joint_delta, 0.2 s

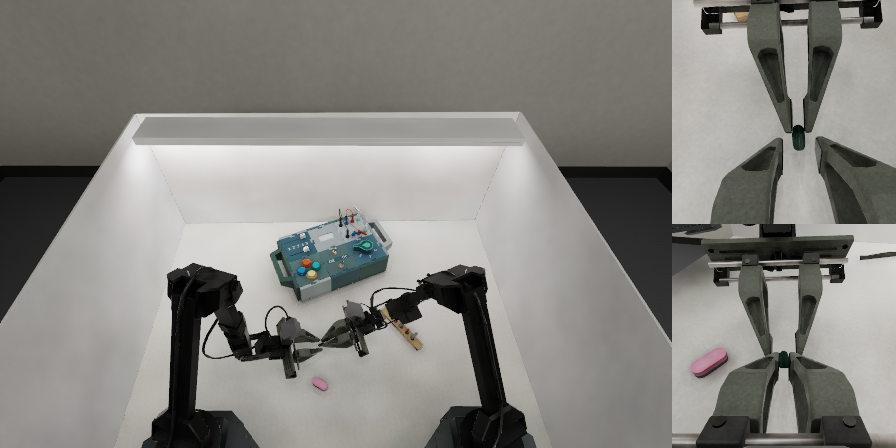R joints 22 40 29 -90 -63 23, 262 32 55, -24 88 -41, 97 25 -2, 6. L joints -18 32 57 56 -58 0, 254 62 49, 23 -82 -53, -96 -27 -1, 21. Camera -127 18 975, 67 -1 -74, -1 -100 1

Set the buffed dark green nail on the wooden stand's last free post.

R500500500500500500494 L498502495505502495496
